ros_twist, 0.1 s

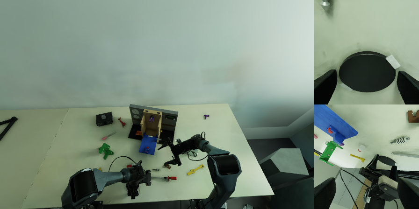R 255 -98 120, -12 83 -54, -82 -39 -42, 82. L 131 91 15, -1 25 -97, -100 -4 0, 83. Camera -54 -41 936, 66 -3 -75, -3 -100 1

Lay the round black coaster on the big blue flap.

right_twist: {linear: {x: 0.000, y: 0.000, z: 0.000}, angular: {x: 0.00, y: 0.00, z: 0.00}}
right_gripper: {position: 0.084}
left_twist: {linear: {x: 0.000, y: 0.000, z: 0.000}, angular: {x: 0.01, y: -0.05, z: -0.05}}
left_gripper: {position: 0.043}
